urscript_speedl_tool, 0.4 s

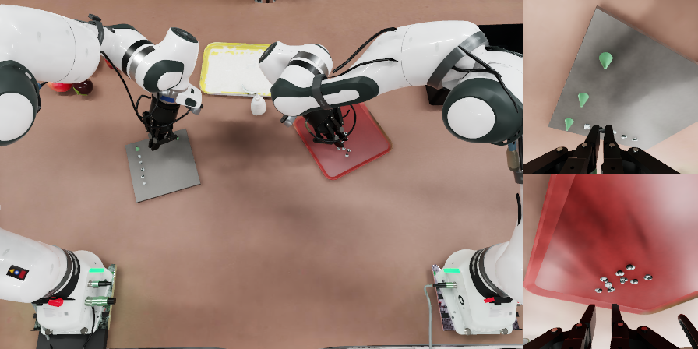R 221 990 475, 62 71 -34, 49 -1 87, 20. L -334 988 464, -40 82 -42, 72 0 -69, 9. Camera 1045, -1 94 35, 100 1 0

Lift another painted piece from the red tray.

speedl(in_tool([0.001, 0.000, 0.001, 0.00, 0.00, 0.00]), a=5) # right
rq_move(199) # right
speedl(in_tool([0.000, -0.003, -0.001, 0.00, 0.00, 0.00]), a=5) # left
rq_move(254) # left
